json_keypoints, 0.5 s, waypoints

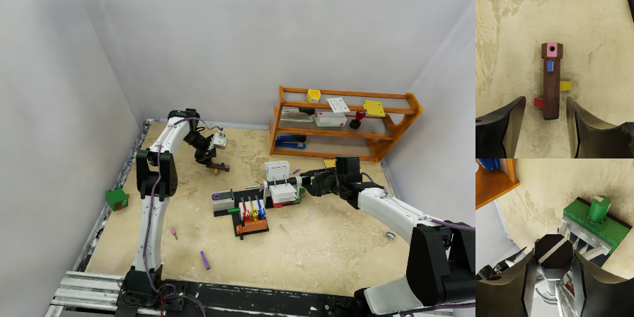R 397 -171 110, 64 26 -72, -70 -18 -69, 38. L 497 191 58, -1 -68 -73, -100 8 -6, 46. Camera -83 53 819, 62 4 -79, 8 -100 2
{"right": {"points": [320.4, -201.6, 197.3, 417.6, -165.6, 130.3, 376.7, -176.1, 90.5]}, "left": {"points": [498.0, 272.1, 146.1, 464.2, 193.2, 55.9, 530.3, 188.0, 60.1]}}

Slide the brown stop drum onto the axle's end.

{"right": {"points": [319.2, -200.9, 197.3, 410.4, -164.1, 125.2, 379.7, -172.0, 95.5]}, "left": {"points": [497.0, 272.2, 146.0, 461.6, 193.2, 56.7, 526.9, 188.0, 59.4]}}
